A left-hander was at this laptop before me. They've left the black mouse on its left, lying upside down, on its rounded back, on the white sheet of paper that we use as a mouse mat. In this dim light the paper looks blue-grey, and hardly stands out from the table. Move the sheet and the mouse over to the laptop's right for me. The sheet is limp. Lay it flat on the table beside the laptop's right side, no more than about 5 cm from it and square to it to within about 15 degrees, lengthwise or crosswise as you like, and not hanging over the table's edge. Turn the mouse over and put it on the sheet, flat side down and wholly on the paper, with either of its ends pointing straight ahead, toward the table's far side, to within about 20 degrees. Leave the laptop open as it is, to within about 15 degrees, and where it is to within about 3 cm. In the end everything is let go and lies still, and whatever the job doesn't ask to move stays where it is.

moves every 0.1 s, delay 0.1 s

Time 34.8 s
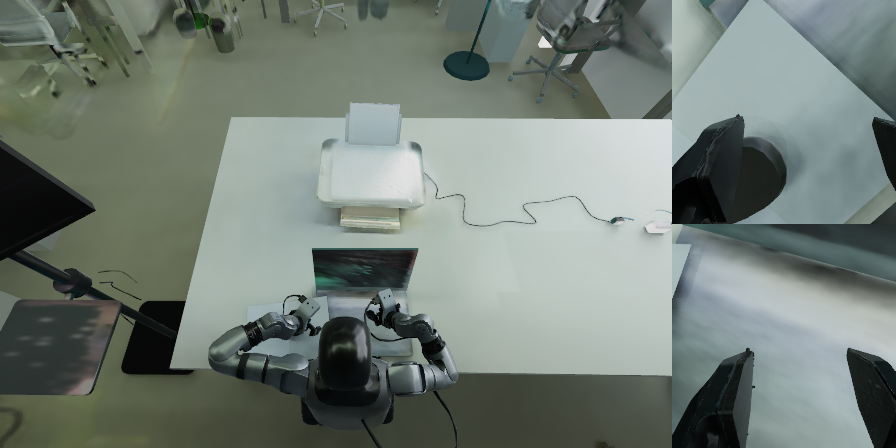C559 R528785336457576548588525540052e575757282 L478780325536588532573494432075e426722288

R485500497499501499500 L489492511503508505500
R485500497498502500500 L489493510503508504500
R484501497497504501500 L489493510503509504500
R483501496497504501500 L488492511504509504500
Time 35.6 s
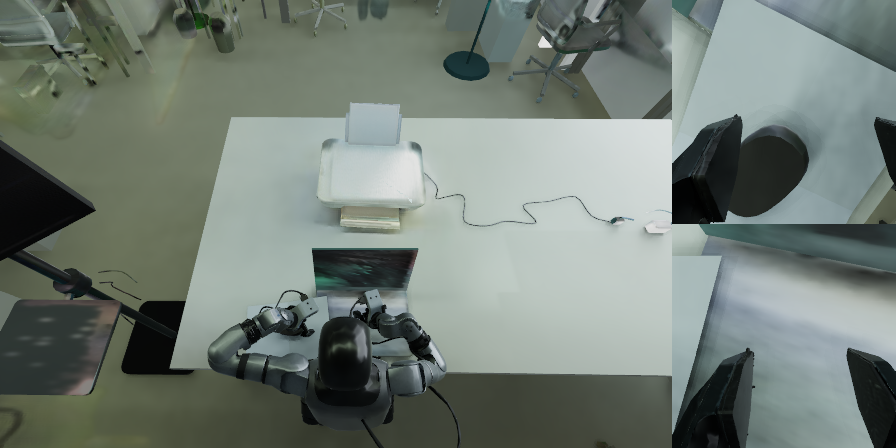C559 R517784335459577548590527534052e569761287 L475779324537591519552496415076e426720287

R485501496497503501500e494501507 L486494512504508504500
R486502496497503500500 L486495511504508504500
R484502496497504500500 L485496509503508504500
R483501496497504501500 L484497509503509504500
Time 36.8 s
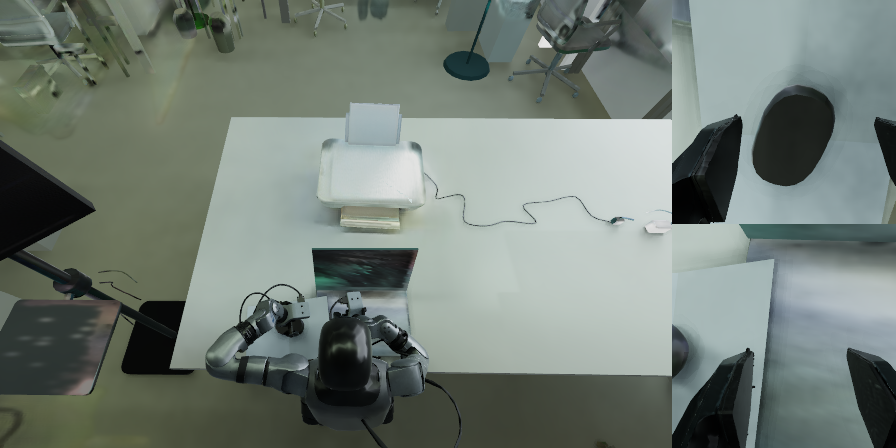C559 R502784333461579546592533521052e558764294 L467779322534594504518498402076e426718284

R491501497497501500500e495498508 L486497508503506504500
R492502497497501500500e497497508 L486497508503506504500
R491502496496500500500 L486496508503505504500
R493503496497500500500 L488496508503503503500
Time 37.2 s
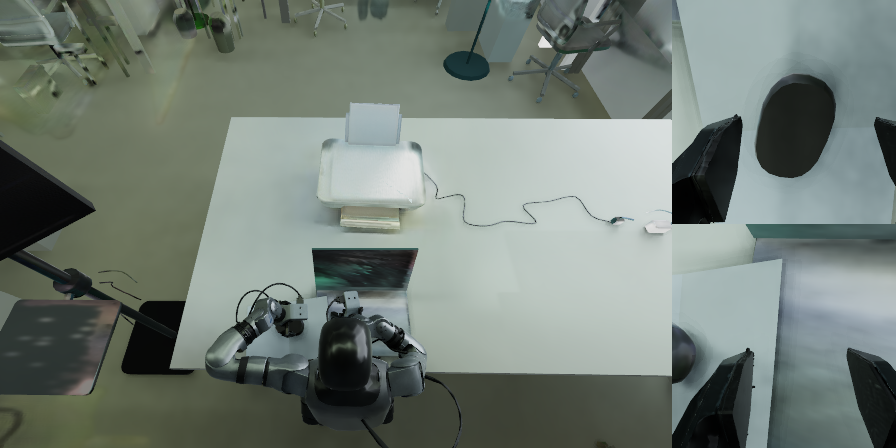C559 R499784333461580545592534519052e556764296 L465780322533595501508498400076e426718284

R493502496497500500500 L488496508503503503500
R494502496 L488497508503503503500
R494501496497500499500 L488497508503503503500
R495501497e498497507 L488497508503503503500
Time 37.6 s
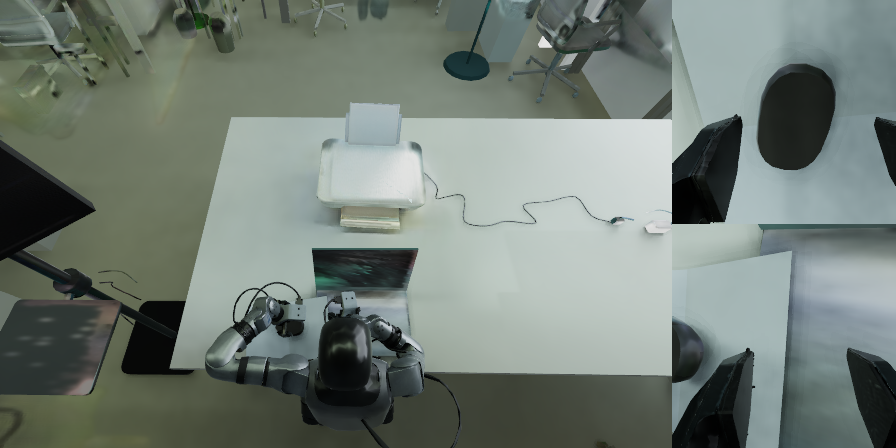C559 R497784332461582542592535518052e555764297 L463780321531595498501498400076e426718284

R495501497497500500500e499496507 L489496508503503503500
R495502496497500500500 L489496508503502503500
R495502497497500500500 L489496508503502503500
R495501497 L489497508503502503500
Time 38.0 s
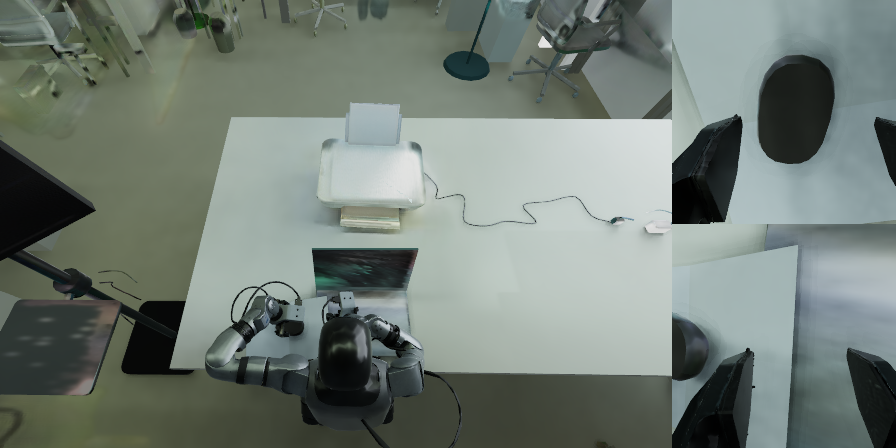C559 R495784331461583540592536517052e554763298 L461780321530595496495497400076e426718283

R496501498498499500500 L490497508503501503500
R497501499 L491497508503501503500
R497501499e491505496 L491497507503501502500
R498501499498500499500 L490497507503502502500
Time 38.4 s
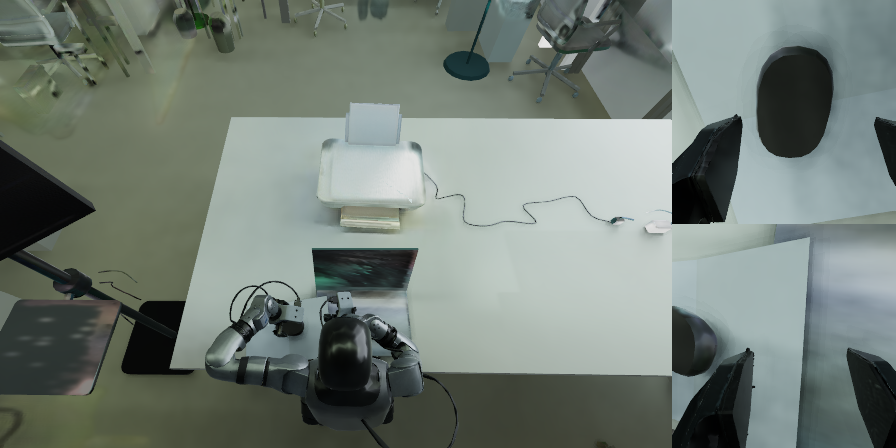C559 R493784330459583538591537517052e550765297 L460780321528596495491497400076e426718283

R496501498 L490496507503502502500
R497502498498500499500e492503497 L489496508503502503500
R499502499 L490496508503501503500
R498501498 L491496508503500503500
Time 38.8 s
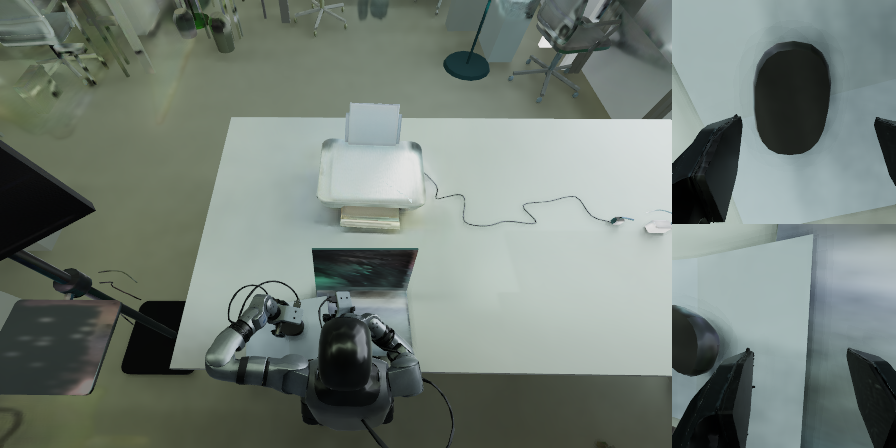C559 R493784330459584536591537516052e548766296 L459780320527596493486497401076e426718283

R498501497 L493496508503499502500
R498501498 L494496508503498501500
R498501498 L494496509503498501500
R498501498 L494496508503498501500
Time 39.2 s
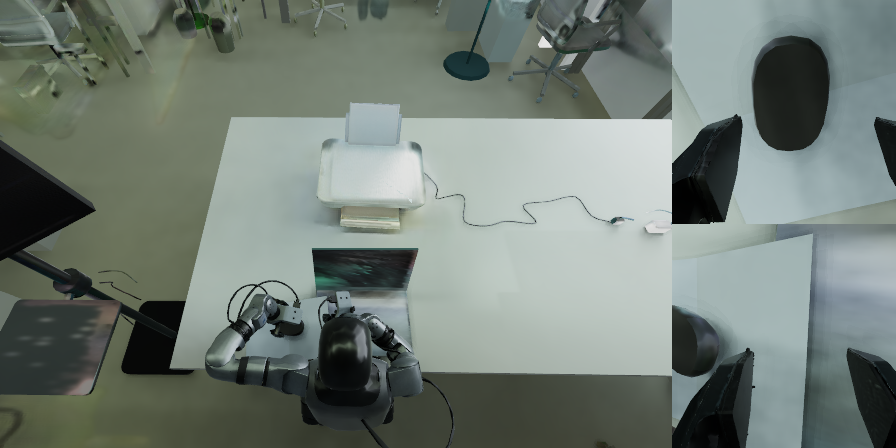C559 R492785330460584536591537516052e548766296 L458780320526596493485497401076e426718283

R499500498 L496497507503498501500
L498497505
L498498504
L498499502
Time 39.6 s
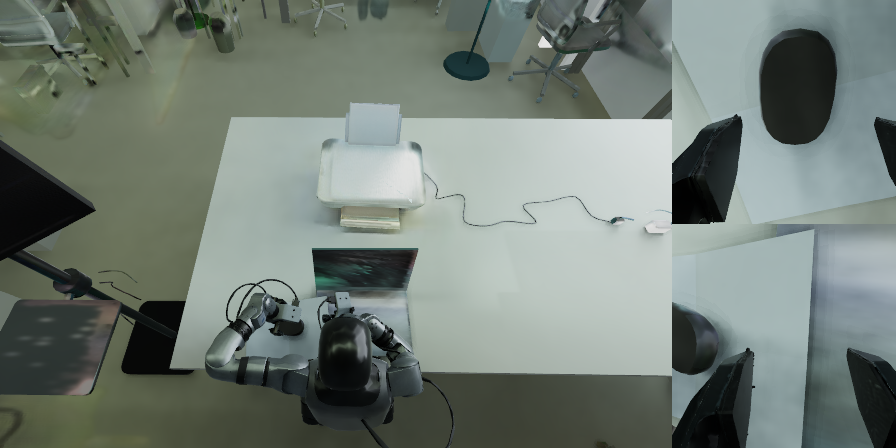C559 R492785329460585535592537516052e547766296 L457780322525597495486498401076e426718283

hold
hold
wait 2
L500506500499501497500
L499512500499502493500
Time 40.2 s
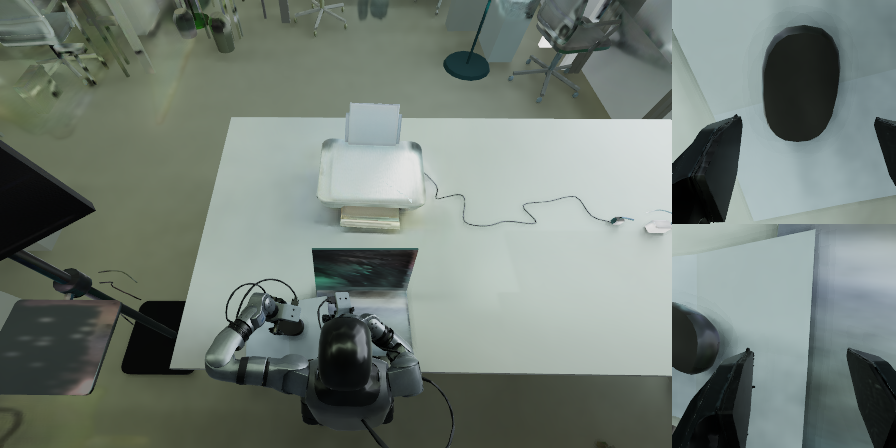C559 R492785329460584535592537516052e547766296 L457780322525597496487499401076e426718283

L499511499499501494500
L499512498499501493500
L501514498498502492500
L500517498498502491500
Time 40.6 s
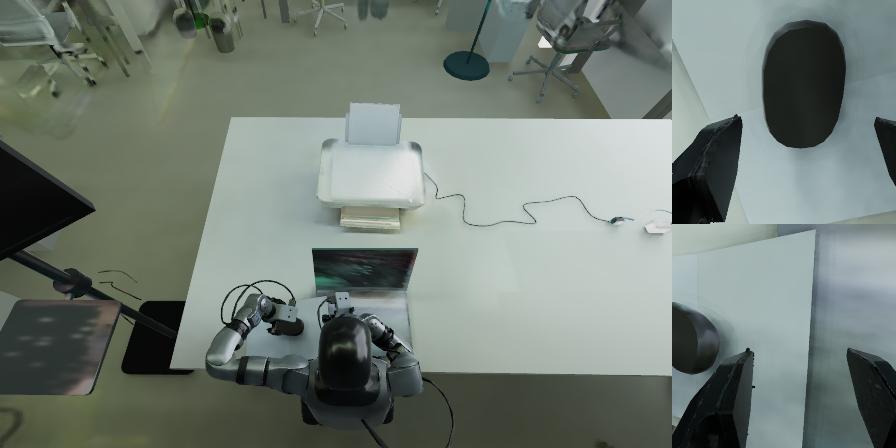C559 R492785329460584535592537516052e547766296 L456784323533594494485499401076e425719284

L500513498498501493500
L500513498499501494500
L501515498499501494500
L501517498498501494500
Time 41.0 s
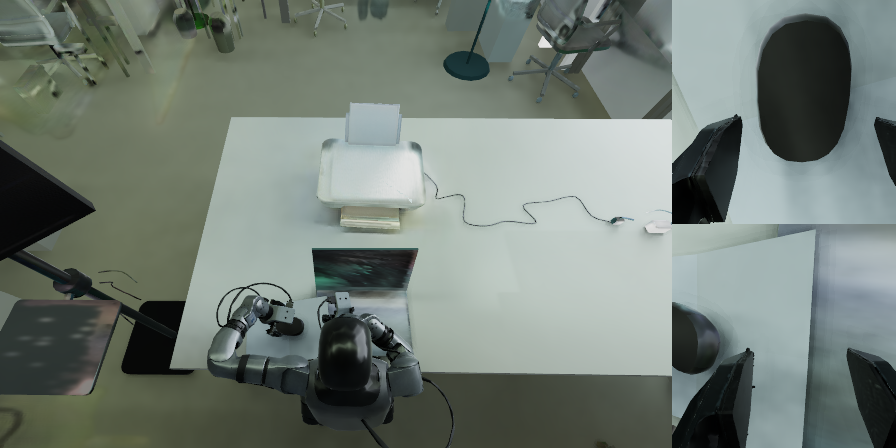C559 R492785329460584535592537516052e547766296 L456788322540591493484499401076e425722285

L500513498498501496500
L501513498
L502514497
L503513497499500498500
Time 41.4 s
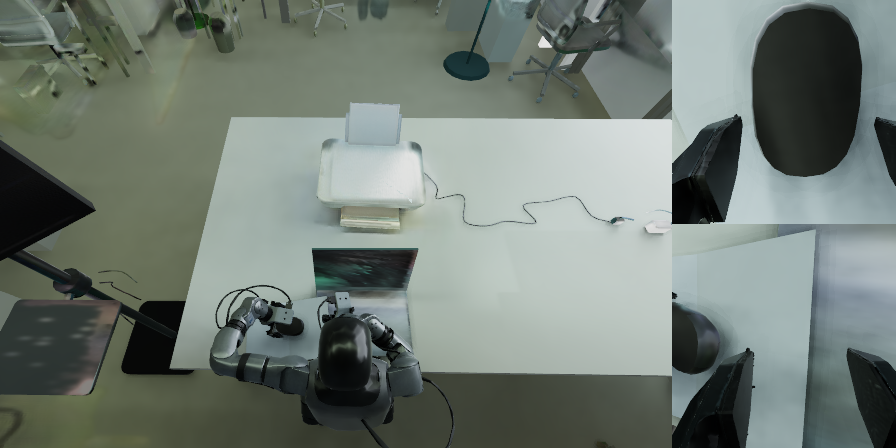C559 R492785329460584535592537516052e547766296 L456793323544590492483499401076e425726287

L502512497
L502512498
L502508498
L501504497
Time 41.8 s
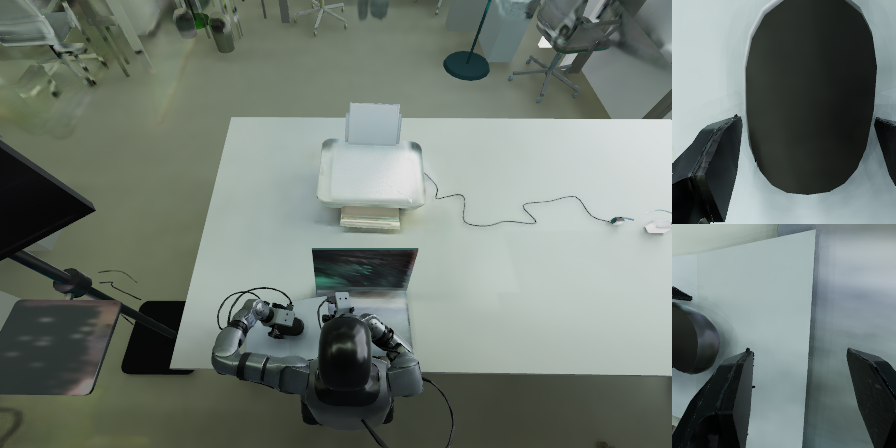C559 R492785329460584535592537516052e547766296 L456797323545589492483500401076e425729288

L501502497499500500460
L502502497499500500460
L501502497499500500460
L502501497499500500460
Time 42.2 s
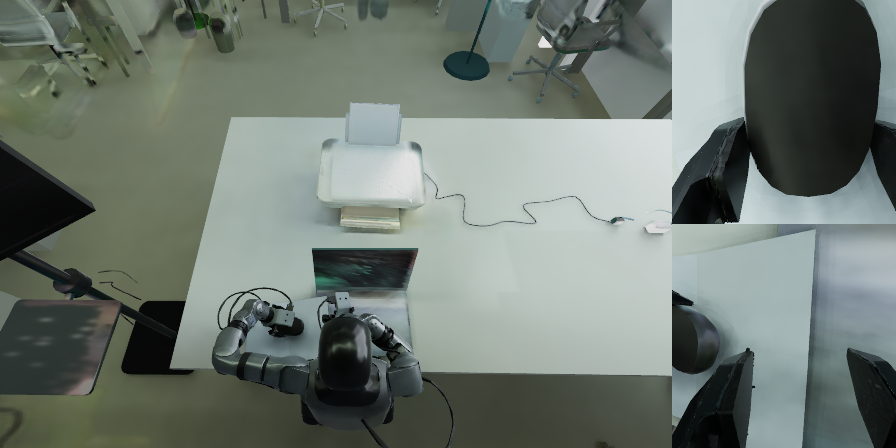C559 R492785329460584535592537516052e547766296 L456797323544589492483500401065e425729288

L501501497499500500460
L501495497
L501489498
L501490499
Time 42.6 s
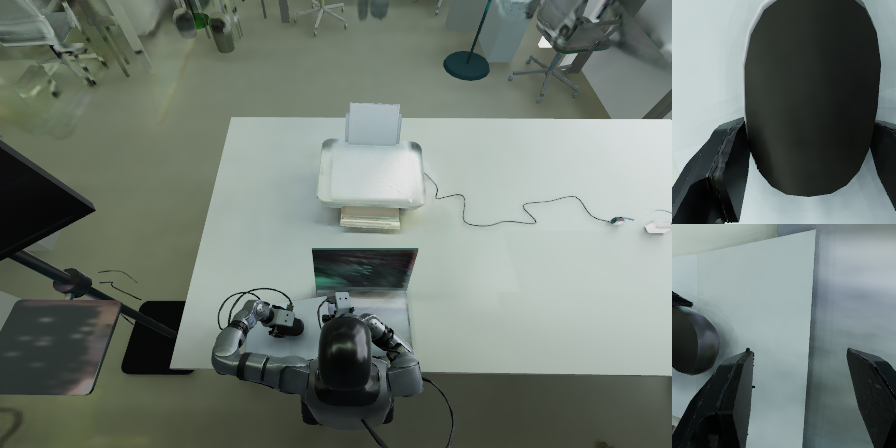C559 R492785329460584535592537516052e547766296 L456797322544590491483499401065e425729288

L502486503
L503483504
L503479505
L503483505
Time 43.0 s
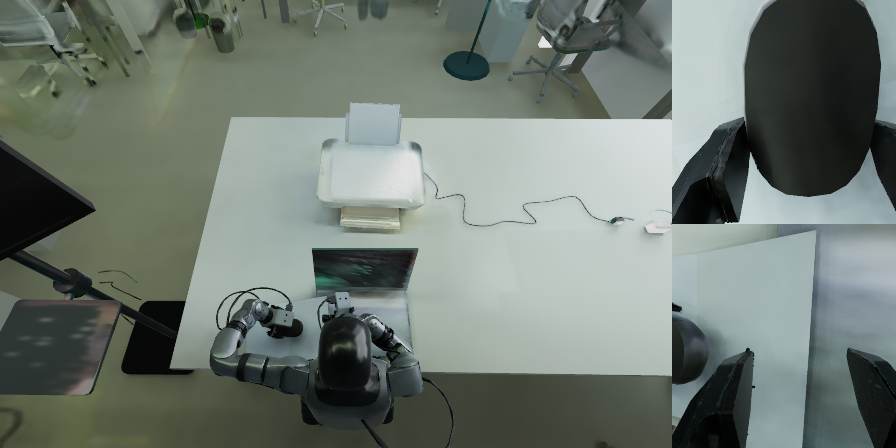C559 R492785329460584535592537516052e547766296 L456793321543590490483497402064e425726287

L503483504
L502482504
L502479505
L503483505
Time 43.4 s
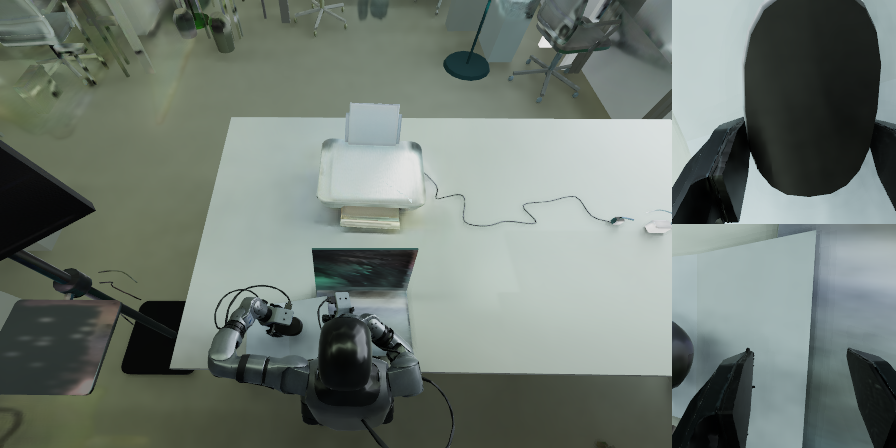C559 R492785329460584535592537516052e547766296 L456788321543590490483497401064e425723285

L503483504
L503481504
L502485505
L503491505
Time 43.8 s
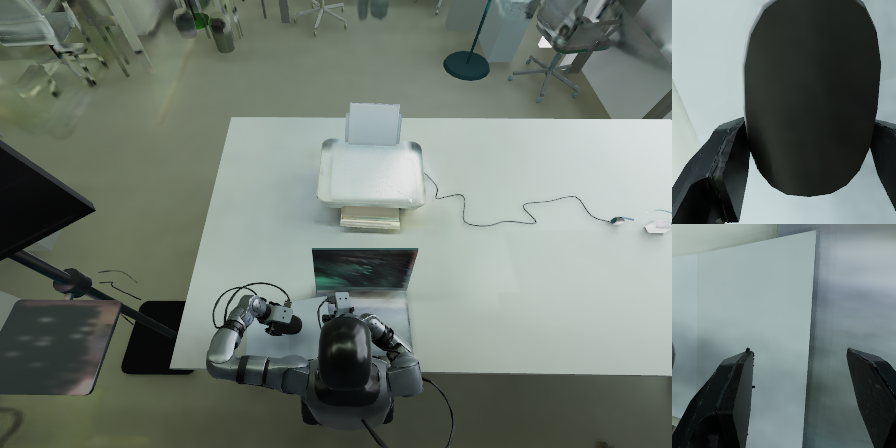C559 R492785329460584535592537516052e547766296 L456783321543590490483497401064e425720284

L502495504
L502495504
L502495504
L501495504
L501496504
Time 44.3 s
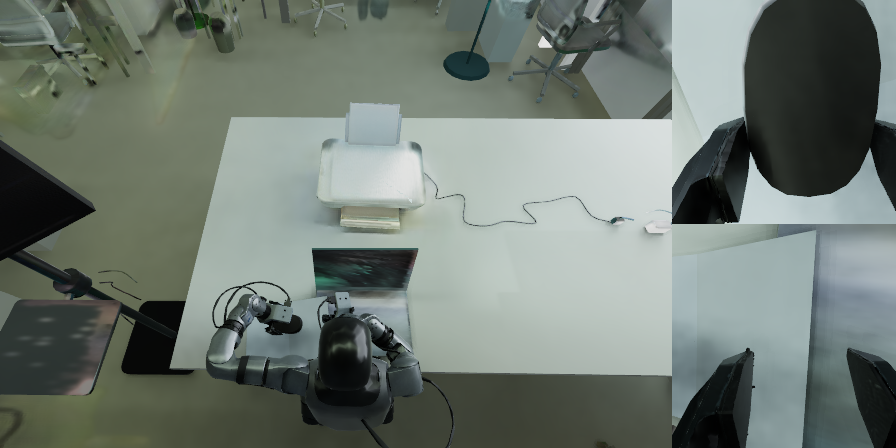C559 R492785329460584536592537516052e547766296 L456782321544589490483498401064e425720284

L501498502
L500499501
hold
hold
hold
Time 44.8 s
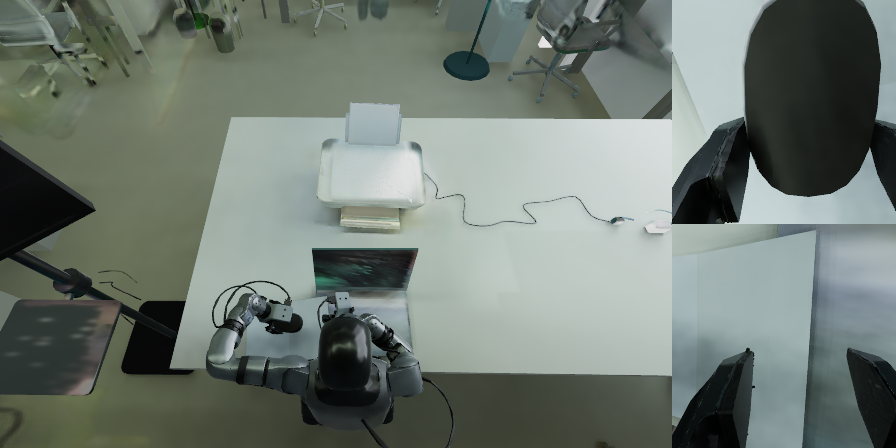C559 R492785329460584536592537516052e547766296 L457782322544589491483499401064e425720284

hold
R497506500499501500495
R495511500498502500495
R494513500497502500500
R496514499497502499500
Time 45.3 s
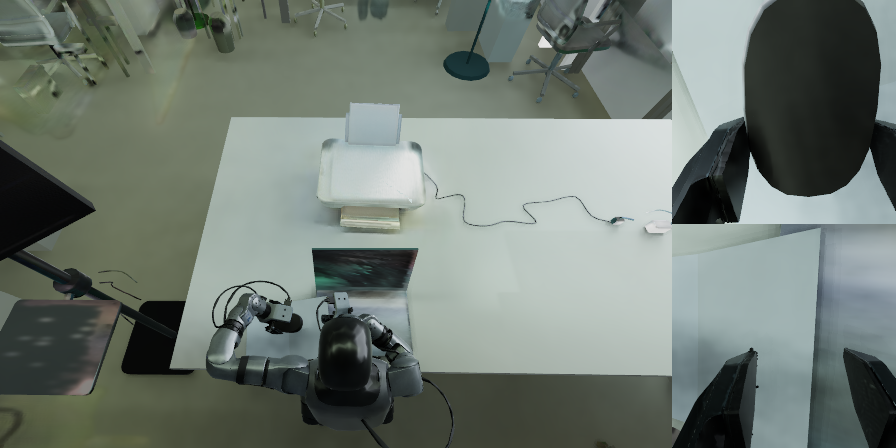C559 R491786329460585535592537515048e547766295 L457782322544589491483499401064e425720284

R496514499
R496515498498502499500
R496513498
R496512498
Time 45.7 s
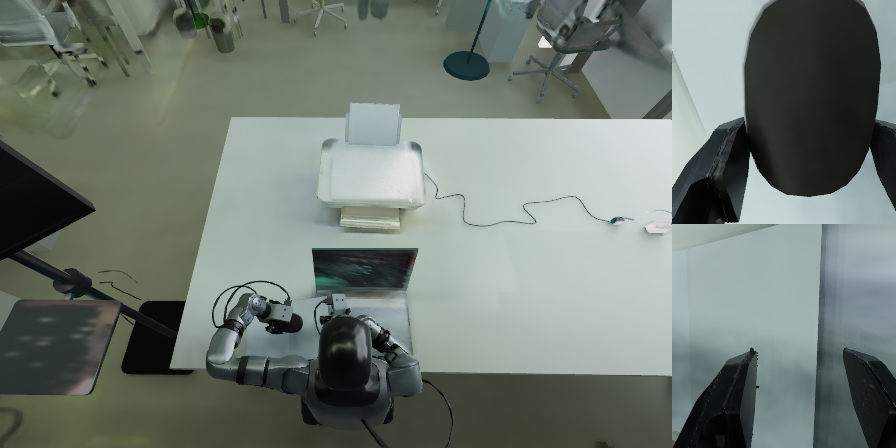C559 R489790329461585534592537513048e545767294 L457782322544589491483499401064e425720284

R498509499498501500500
R498508499498501500494
R498508498498501500494
R498509498
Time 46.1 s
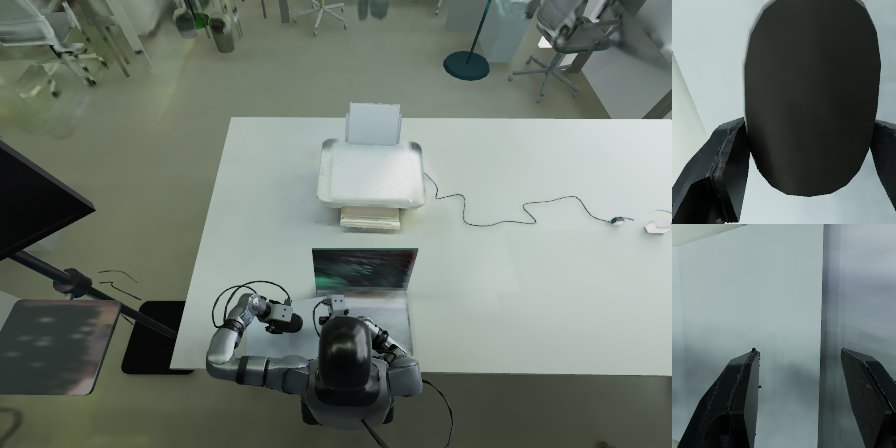C559 R488793329461586534592537511044e545767294 L457782322544589491483499401064e425720284

R498509498
R498508498
R498507498
R498507498e495503493
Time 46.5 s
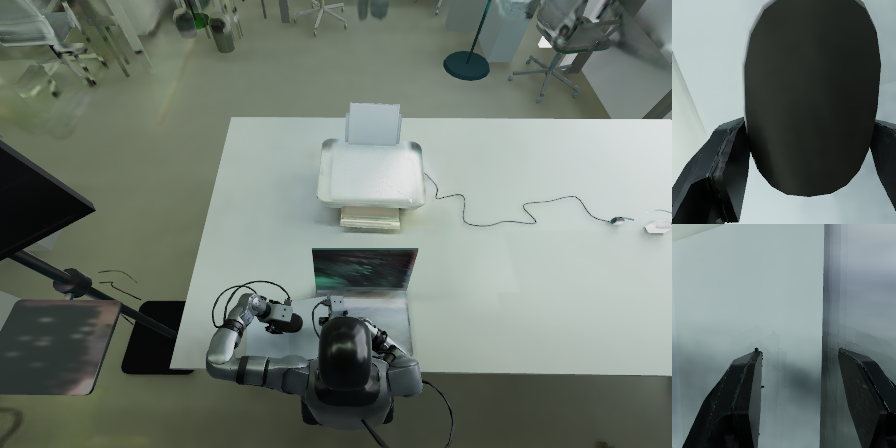C559 R488795329462586534592537511042e544768293 L457782322544589491483499401064e425720284

R499505498e494503493
R500505500
R502505501
R500506499
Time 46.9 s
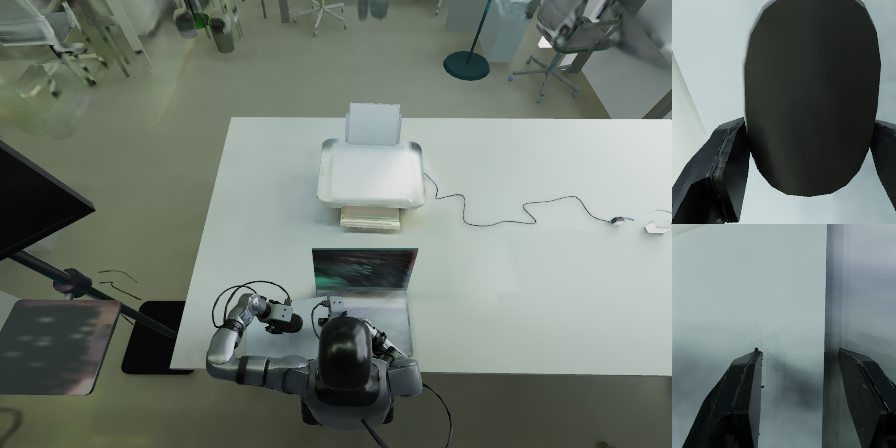C559 R487797329462586533592537511042e543768291 L457782322544589491483499401064e425720284

R500506499
R501508498
R502508498
R502510498
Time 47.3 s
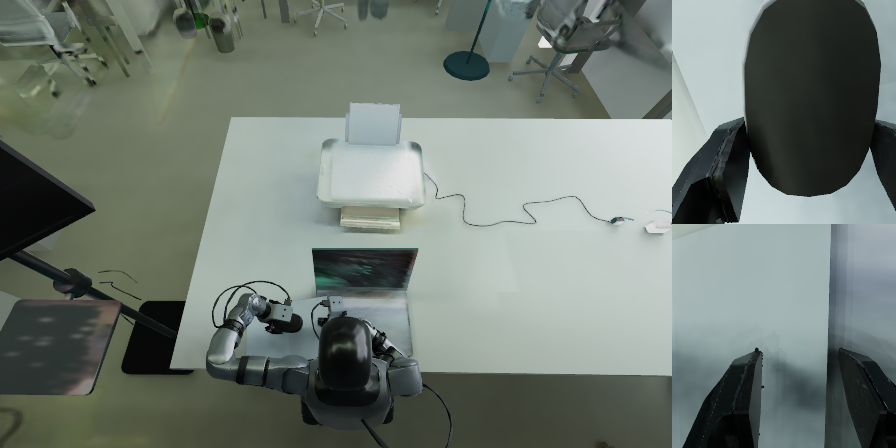C559 R486797330461585534592538512042e543768291 L457782322544589491483499401064e425720284

R503511497e497503492
R503513497497501499500e497503492
R504513497497501498500
R504512497497500498500
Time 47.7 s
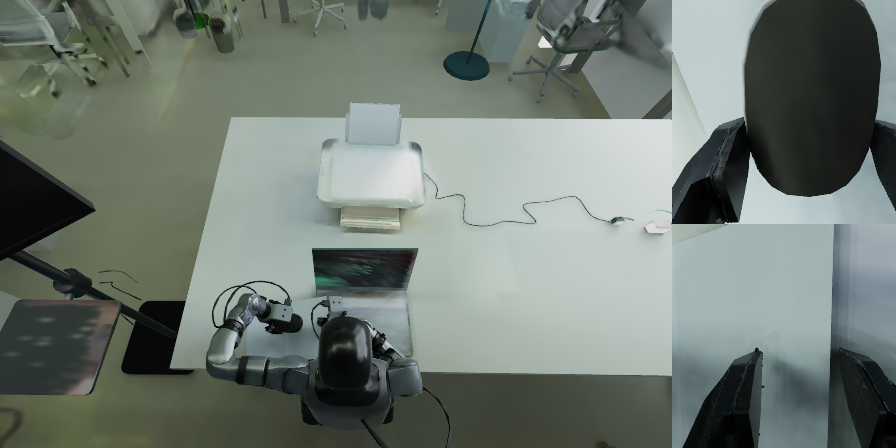C559 R486797330460585535591539512042e542769290 L457782322544589491483499401064e425720284

R505512496497501498500
R505512496497501498460
R505512496497501498460
R503510494496500498473
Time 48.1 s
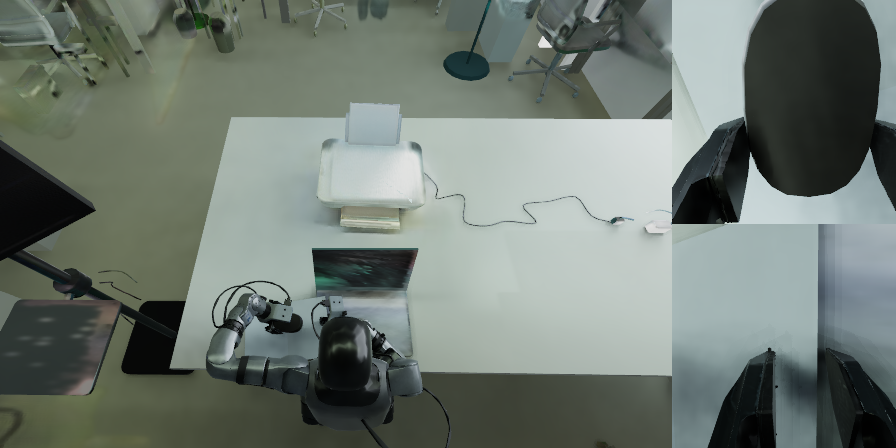C559 R487798330461585535592537511019e542769290 L457782322544589491483499401064e425720284

R501506494497499499491
R501506494497499499491
R501506494497499499491
R501506494
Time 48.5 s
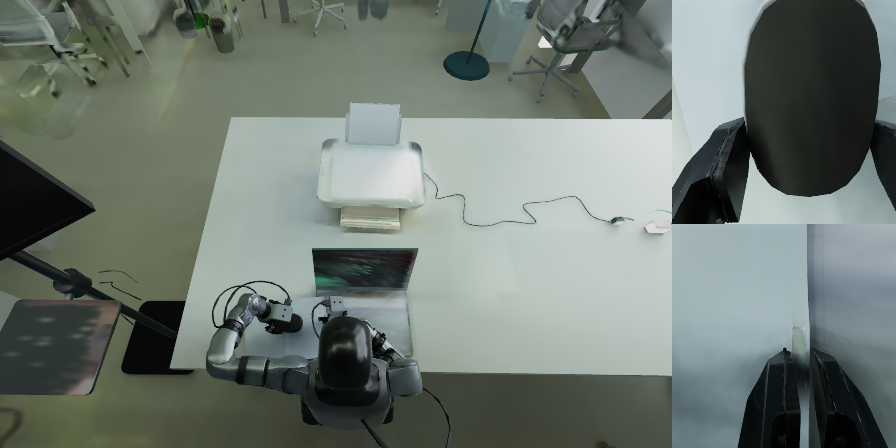C559 R487798331462585535592537510010e542769290 L457782322544589491483499401064e425720284

R501506494
R501506494
R501506494
R501506494
R501506494
R501506494
R501506494
R501506494
R501506494
R501506494
R501506494
R501506494
R505502494498499500491
R508497494
R508495495
R510494497501500500491
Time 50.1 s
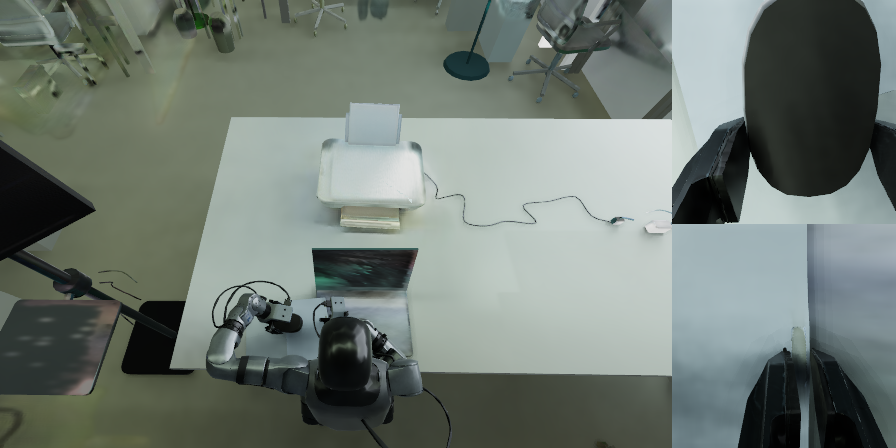C559 R489798330462586534592537511010e544769289 L457782322544589491483499401064e425720284

R513494498502500501491
R516493498503500501491
R515492498503499501491
R510494498
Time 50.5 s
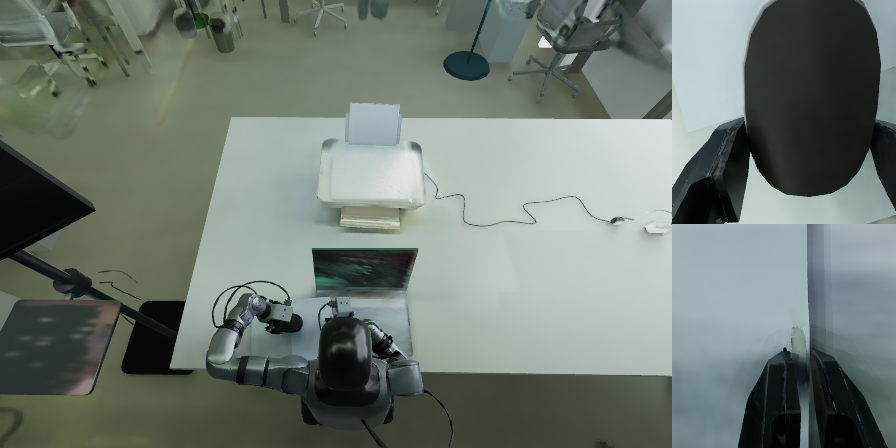C559 R493796330462585537592536511010e547769288 L457782322544589491483499401064e425720284

R511497498502500501491e507502491
R513499498502500501491e509502489
R517499499504500501491
R518498501504500501491
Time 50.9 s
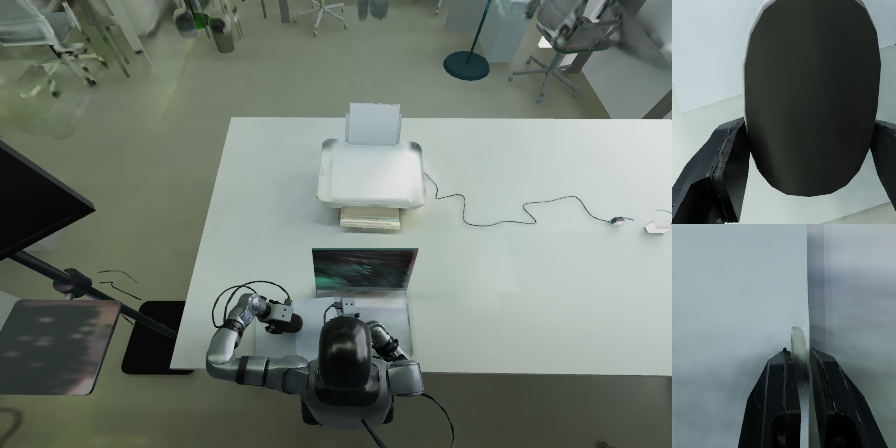C559 R497794329461583539592537513010e550769285 L457782322544589491483499401064e425720284

R517497500504500501491
R514497500503500501491
R514498499
R515500499502500501491
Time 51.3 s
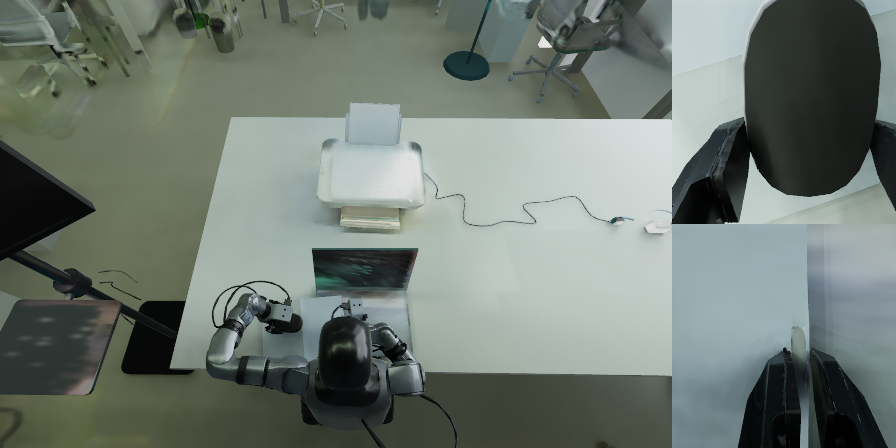C559 R504793330461581544592537514010e556769282 L457782322544589491483499401064e425720284

R517500498
R517500498502500501491
R517499499
R515499499502500501491
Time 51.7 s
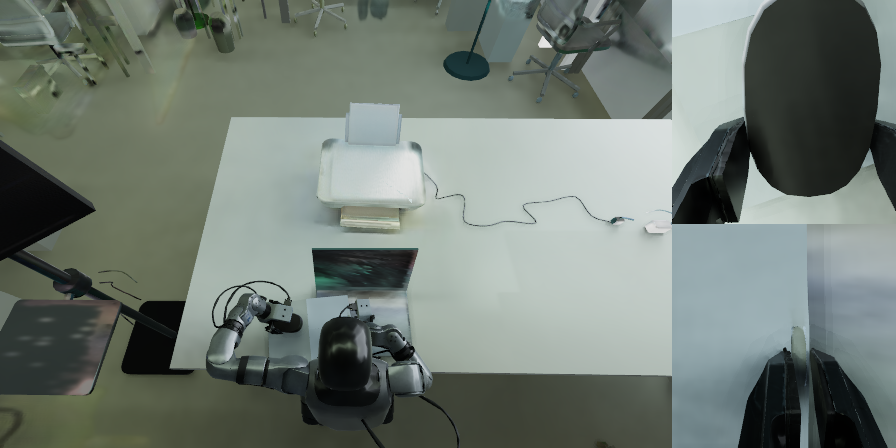C559 R510793329460580546592537515010e560767279 L457782322544589491483499401064e425720284

R516499499e509497489 L501499501500499499490
R516500499501501501491e508497488 L502499501500498498490
R519501500 L503499501500497498490
R519501500 L503499502500496498490
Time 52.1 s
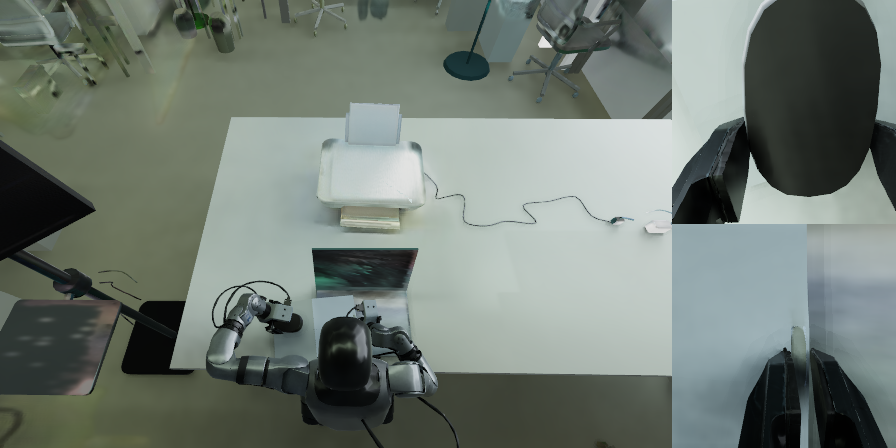C559 R514793329460578547591538515010e563766277 L457781322545589492484499401064e425720284

R519501499501501500491 L503499501499496498490
R516500498 L503499501499496497490
R517500499500501501491 L503499501499495497490
R519500500500502500491 L504499501499494497490
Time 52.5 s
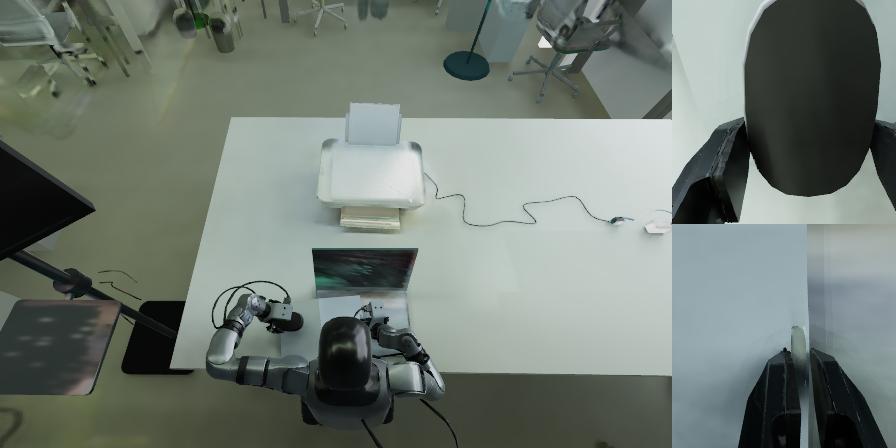C559 R520793329460578548591538515010e567764273 L458781323548588493489499401064e425719284

R519501499 L504499501499493496490
R518500499500501501491 L505499501499494496490
R518500499 L505499501499494496490
R518501499501501500491 L504499500499494497490
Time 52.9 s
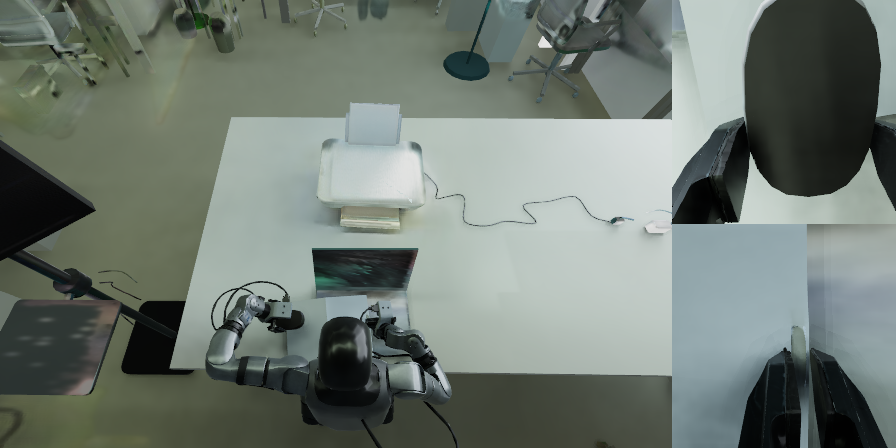C559 R526793329459577549591539514010e571761271 L459780324552585497497499400064e425719283

R520501500 L504499500498493496490
R521502499500502498491 L505499500498493496490
R521501500500502498491 L505500501499493496490
R521502500500502498491 L505500500499493496490
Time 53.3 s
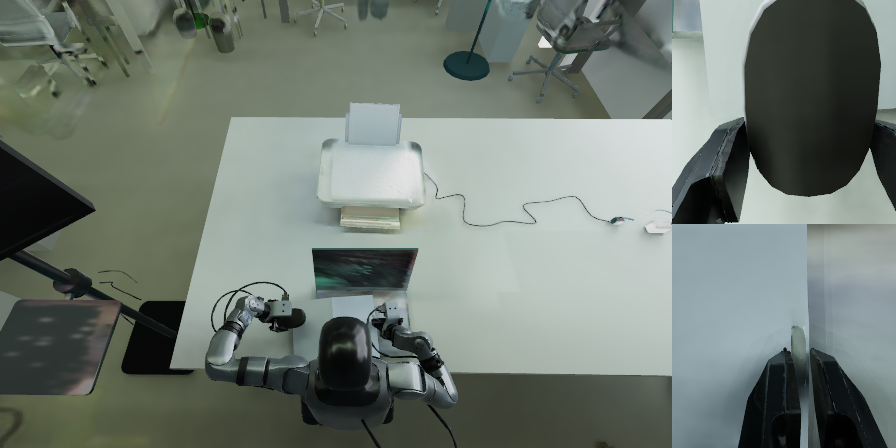C559 R531792329460576551591539514010e574759268 L460779325555583501505498400064e426718283

R522502500500502498491 L505499500498493496490
R521502499500502497491 L505499500498493496490
R522502499499502497491e503496493 L505499501498493496490
R522502500499502496491e503496494 L505500500499493496490
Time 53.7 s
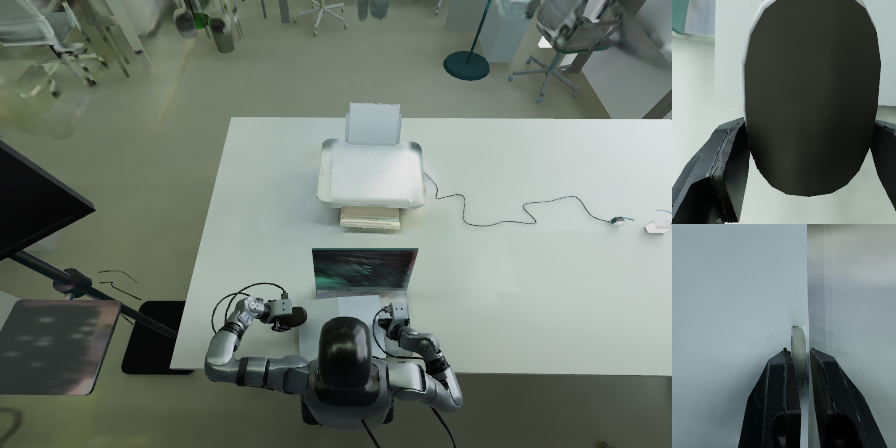C559 R536793329461577552592537513010e576757266 L461779325558581504512496401064e426718282

R523503500499503496491 L505499500499493495490
R523503498499503495491 L505499500498493495490
R524503499499503495491 L506499501499493495490
R522502499499502496491 L505499500499493496490
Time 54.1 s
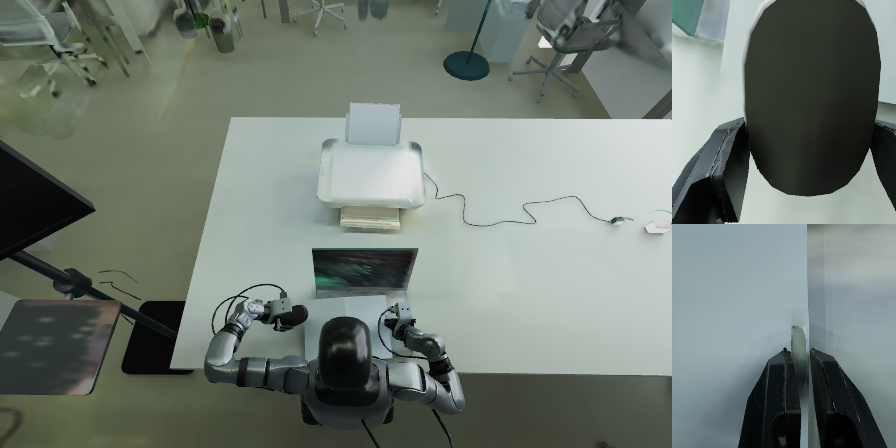C559 R542793329465578552593534511010e576755264 L463778326562578509520495402064e426717282

R522502499499502496491 L504500500498493496490
R523502499499503495492 L505500500498493496490
R524502499499503494492 L505500500498493496490
R524502499499503494492 L505499500498493496490
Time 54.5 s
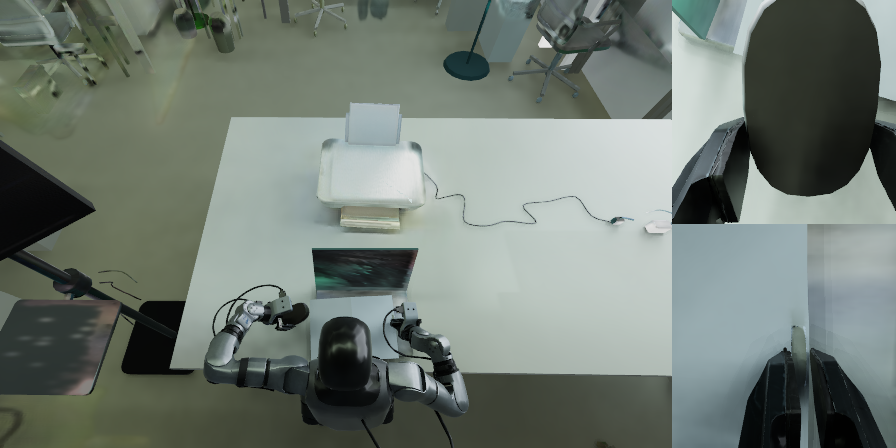C559 R548793329469579552595531510009e578753263 L464777327564575513528493404064e426716281

R525502499498502494492 L504499500498493496490
R523502499498502495492 L504500500498493496490
R524502499499503495492 L505500500498493496490
R524502498499503495492 L505500500498493496490
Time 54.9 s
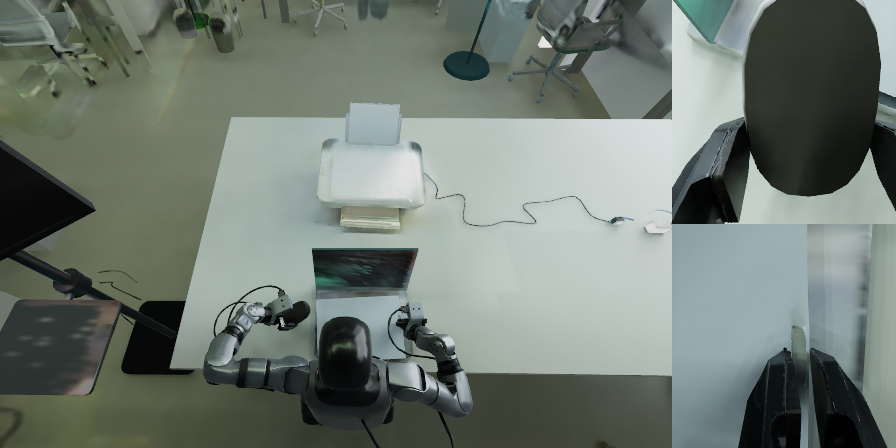C559 R554794329473581552596526508009e579751263 L465776328566573518535491407064e426715281

R525501499499503494492 L505500500498493496490
R525500500499503494492 L504500500498493496490
R525501499499503494492 L504500500498493496490
R524501499499503494492 L504500499499493496490
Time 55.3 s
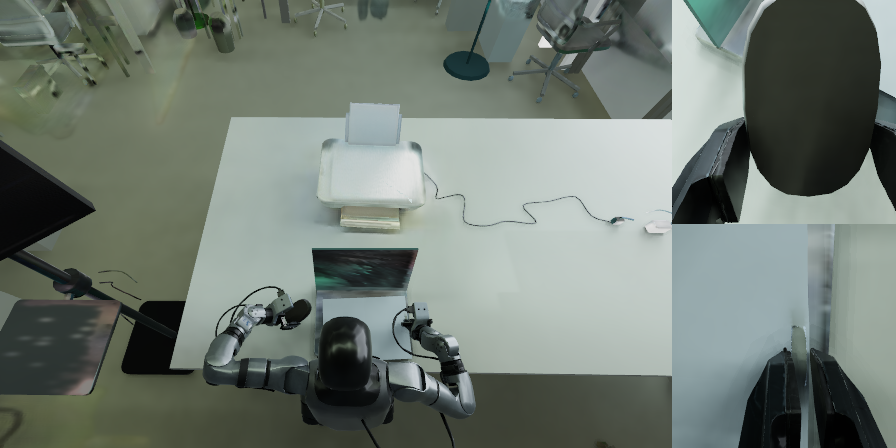C559 R559794329478583552597522507009e581749262 L466776329568570523542488410064e426715280

R524501499499503494492 L506500499499494495490
R525500499499502493492 L507499499498495495490
R526500499499502493492 L507499500498495494490
R526500499500502493492 L508500499497495494490
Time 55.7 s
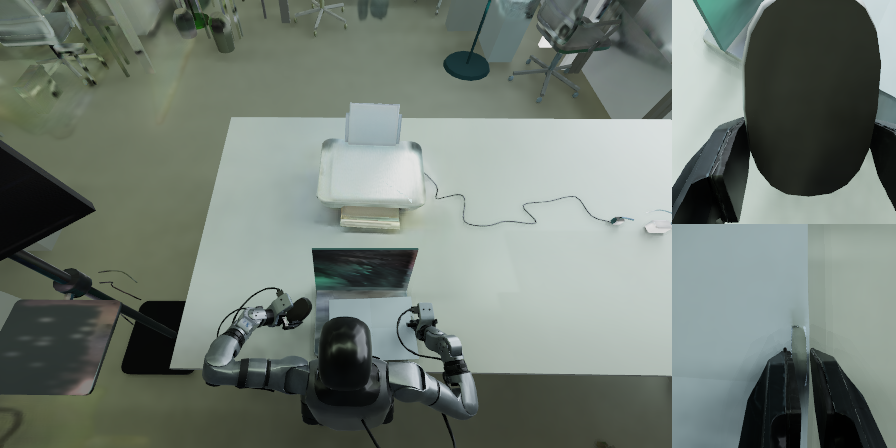C559 R565795329483584551598517505009e581747262 L467775330569567527548486414064e426714280

R527500499500503493492 L508500499498495494490
R527500499500503492492 L508500499498496494490
R527500499499503491492 L509500498497497494490
R528500499499503491492 L510500498497498493490
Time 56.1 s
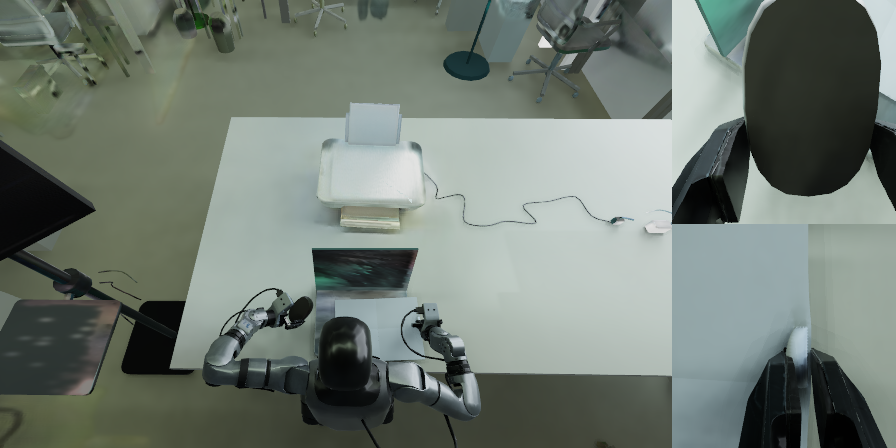C559 R570795328487585551599512505009e582745261 L469775330571564530552481417064e426715280

R530500498499503490492 L512500498497499493490
R529499497499503490492 L512500498497499492490
R528498498500502490492 L512499498497499492490
R527498498500502491492 L511499497497499493490
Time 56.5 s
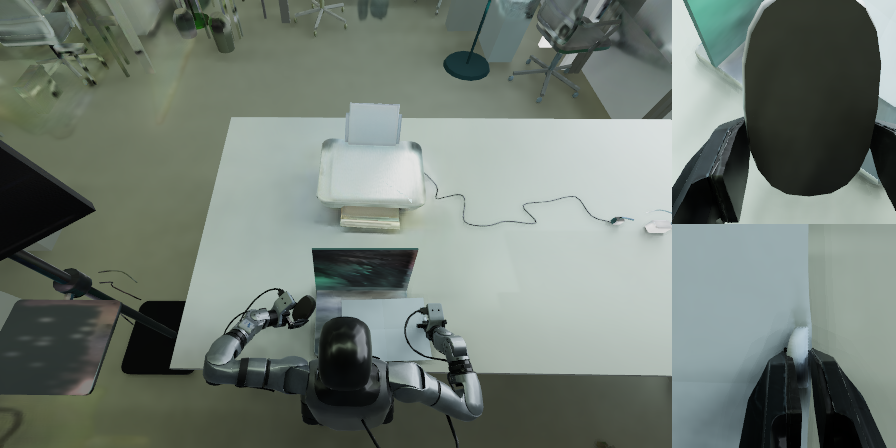C559 R577796328495586551600504504009e583744261 L472774330575559530553475419064e426716281

R527498499500502491492 L511500497496499493490
R528498499499503491492 L513500497496500492490
R528498499499502490492 L514500496496501491490
R528499497499502490492 L513500496496501492490
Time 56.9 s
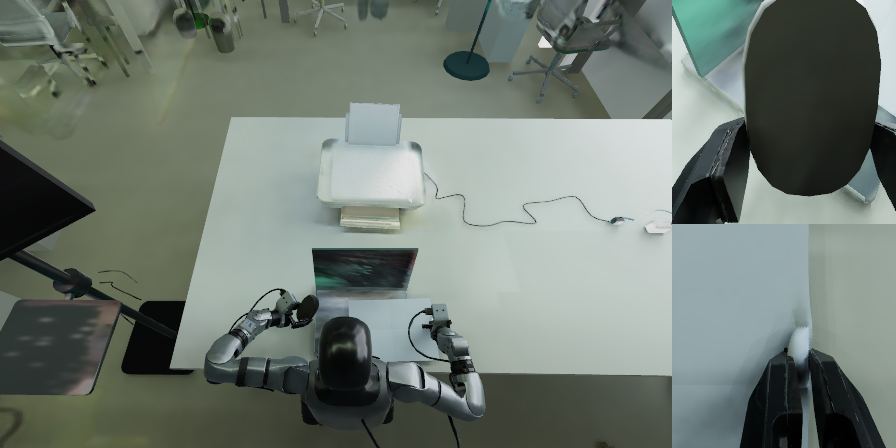C559 R583796328502586550600496503009e584742261 L475773330579554529551469420064e425718282

R527499497500502490492 L512500497496501492490
R525499497499502491493 L512500498497501492490
R525498498499502491493 L512500497497501492490
R526498498499502491493 L512499497497501492490
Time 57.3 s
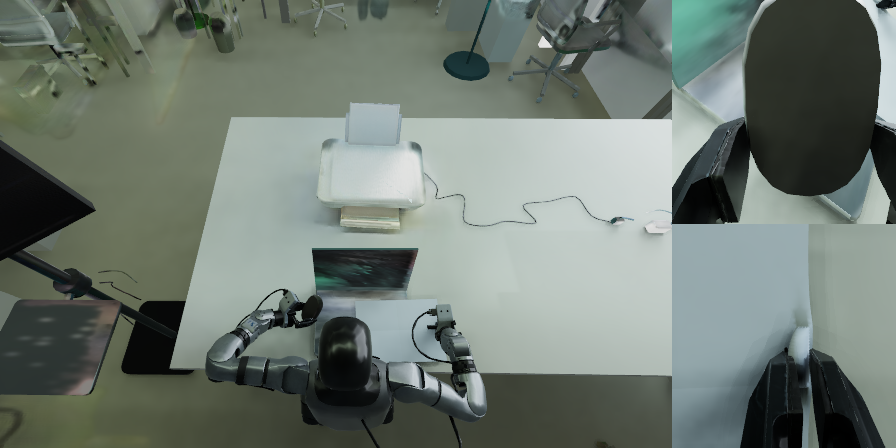C559 R590797327511586549599487502008e584741261 L479773330584547527547461421064e425721283

R527497498500501491493 L512498497496501492490
R528497498500501491493 L513499497496501491490
R528498497499502490493e500499499 L513499497496501491490
R526497498499502491493e500500500 L512499497497501492490
